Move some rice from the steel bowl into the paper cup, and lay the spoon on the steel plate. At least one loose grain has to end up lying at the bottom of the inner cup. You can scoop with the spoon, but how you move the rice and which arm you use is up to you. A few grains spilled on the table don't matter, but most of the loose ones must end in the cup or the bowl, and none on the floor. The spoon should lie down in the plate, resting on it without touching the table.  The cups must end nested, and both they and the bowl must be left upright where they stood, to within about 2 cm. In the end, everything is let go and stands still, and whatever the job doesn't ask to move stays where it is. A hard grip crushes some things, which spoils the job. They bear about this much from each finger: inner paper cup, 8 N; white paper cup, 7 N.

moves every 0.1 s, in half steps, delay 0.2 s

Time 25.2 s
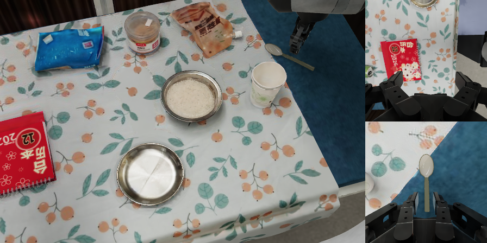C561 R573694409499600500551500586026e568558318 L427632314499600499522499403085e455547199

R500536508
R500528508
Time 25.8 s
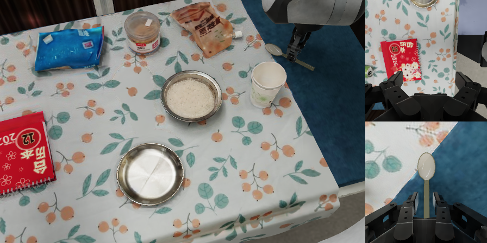C561 R573701409500600500550501587026e569562322 L427632314499600499522499403085e455547199

R501516504
R501516504
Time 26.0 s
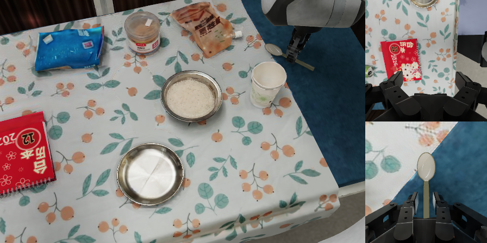C561 R573702409500600500550501587026e569562322 L427632314499600499522499403085e455547199

R503514505
R503510503
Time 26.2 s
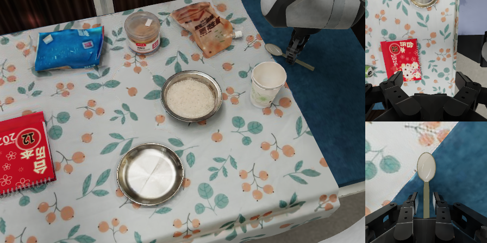C561 R573703409500600500550501587026e569563323 L427632314499600499522499403085e455547199

R503508503
R501504502
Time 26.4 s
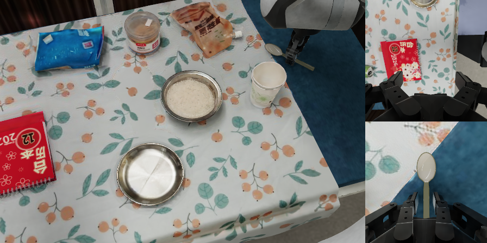C561 R573704409500600500550501587026e569563323 L427632314499600499522499403085e455547199

R501504504
R501504504
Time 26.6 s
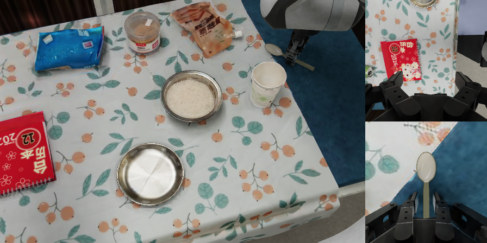C561 R573704409500600500550501587026e569563323 L427632314499600499522499403085e455547199

R501504502
R503504503
R503504503
R503504503
R501504502
R501504502
R501504502
R501502502500498500492
R501500502500498500492
R501498502500498500475
R502500501501498498482
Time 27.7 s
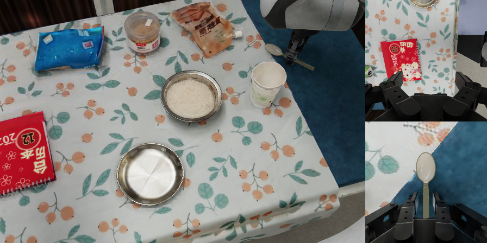C561 R573704409499600500550501587017e569563323 L427632314499600499522499403085e455547199

R502500501501498498484
R502500499501498498492
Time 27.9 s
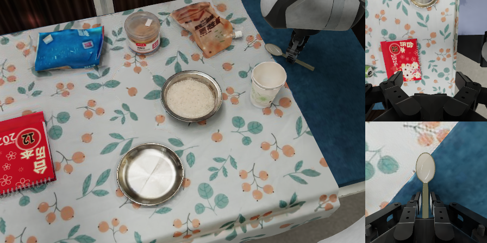C561 R573704410499600500550500587008e569563323 L427632314499600499522499403085e455547199

R502500499501498498492
R501500498499498498492
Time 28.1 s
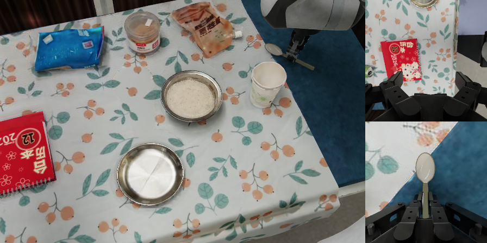C561 R573704410499600500549500587008e569563323 L427632314499600499522499403085e455547199

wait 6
R502478499
R502456499
R501414498
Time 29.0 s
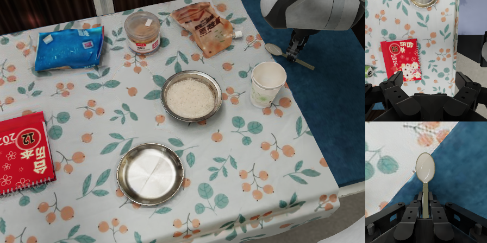C561 R573704410500600500549500587008e569563323 L427632314499600499522499403085e455547199

R502376494
R491342481
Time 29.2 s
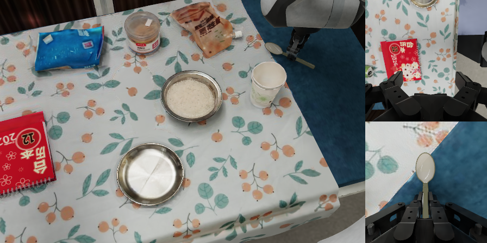C561 R573700411500600500548500588008e569562322 L427632314499600499522499403085e455547199

R480326466
R445360429
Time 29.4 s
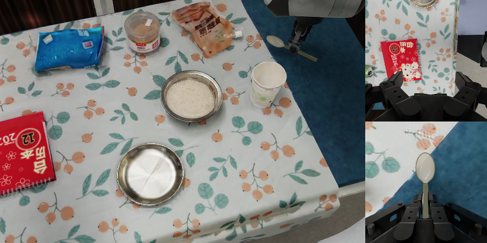C561 R573692412500600500548501588008e569558318 L427632314499600499522499403085e455547199

R415402394
R392452365499506496492
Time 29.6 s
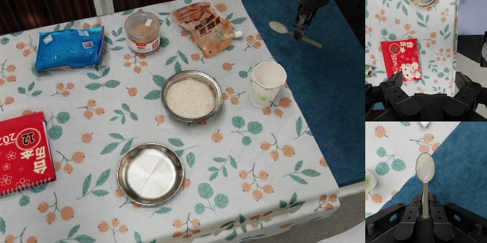C561 R569677410499600500547500588008e568552309 L427632314499600499522499403085e455547199

R379482349497506495492
R380494347498506493492
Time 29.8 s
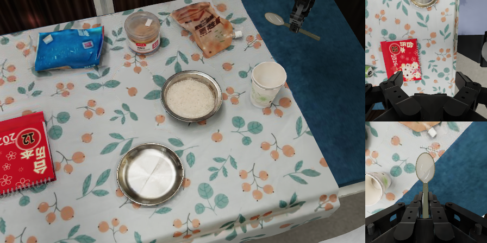C561 R563674404499600500547501588008e567549304 L427632314499600499522499403085e455547199

R386496353500504494492
R391492359502504494492
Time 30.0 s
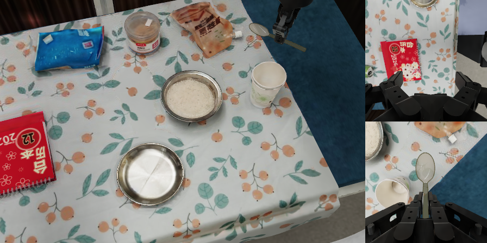C561 R552674394501600497547502588008e564546298 L427632314499600499522499403085e455547199

R394490364504506495492
R395488366504506495492
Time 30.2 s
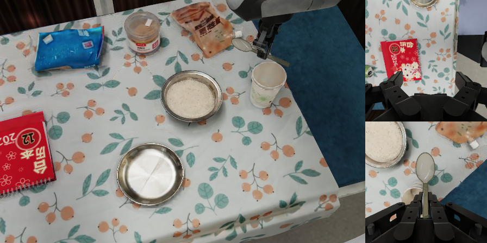C561 R542675384502600496547503588008e562544293 L427632314499600499522499403085e455547199

R395488366505506495492
R397490366505504495492
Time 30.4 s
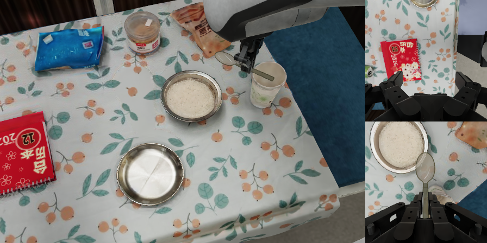C561 R533674375503600495547503588008e561542288 L427632314499600499522499403085e455547199

R397492366505506495492
R397492368503506497492
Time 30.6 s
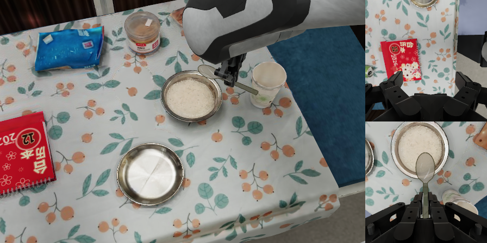C561 R524674366504600495547502588008e560541283 L427632314499600499522499403085e455547199

R396492370503506497492
R398492373502508499492
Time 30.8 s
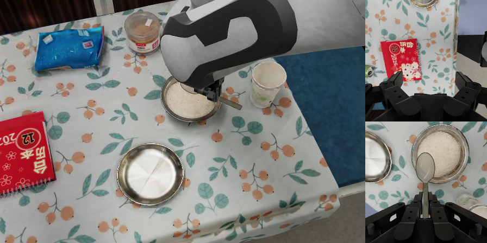C561 R513674355507600496546501589008e558540278 L427632314499600499522499403085e455547199

R402494374500508500492
R414512383498510499492
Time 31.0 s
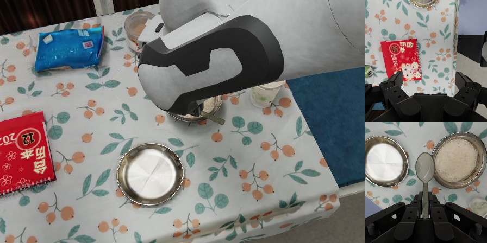C561 R506674349508600496546500589008e557540276 L427632314499600499522499403085e455547199

R425530393498510499492
R453560421496510499492
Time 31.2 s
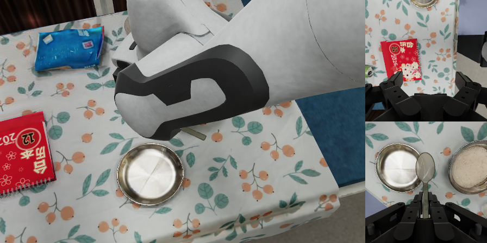C561 R496675339508600497545499589008e556540273 L427632314499600499522499403085e455547199

R471588447496510499492
R489604472496508499492
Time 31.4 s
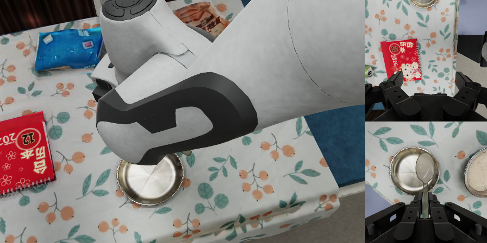C561 R492676333509600497546499589008e554540274 L427632314499600499522499403085e455547199

R499610487496508499492
R504602493498506499492
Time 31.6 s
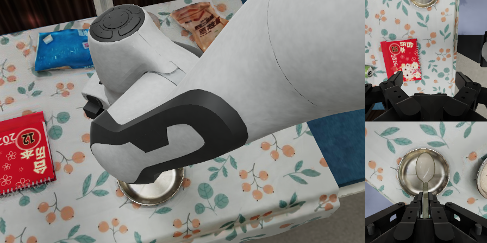C561 R490684331509599496546499589008e551542280 L427632314499600499522499403085e455547199

R505590497498506499492
R506570502500508500492
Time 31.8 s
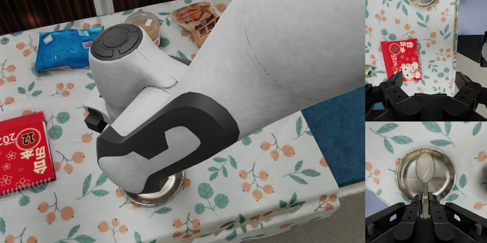C561 R490690330509599495546500589008e549543284 L427632314499600499522499403085e455547199

R503554503500508500492
R501538504502506501492
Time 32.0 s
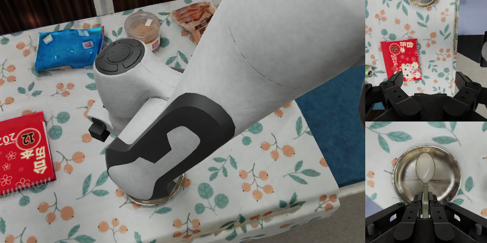C561 R491697329510599494547501588008e546546291 L427632314499600499522499403085e455547199

R499528504502506501492
R498518501504506501492
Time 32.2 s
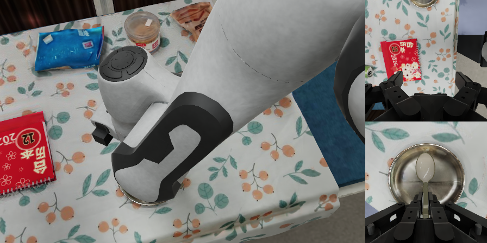C561 R491699330509599494547501588008e546547293 L427632314499600499522499403085e455547199

R498510501504506501492
R499506502504506501492
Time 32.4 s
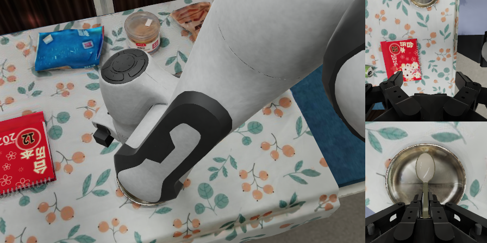C561 R491701330509599493547501588008e545548294 L427632314499600499522499403085e455547199

R500504500
R502504501
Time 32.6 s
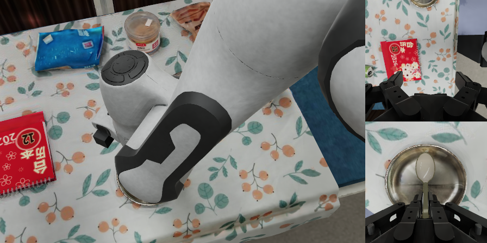C561 R490701330509599494547501588008e545548295 L427632314499600499522499403085e455547199

R502504501
R502504501
R502504501
R502504499
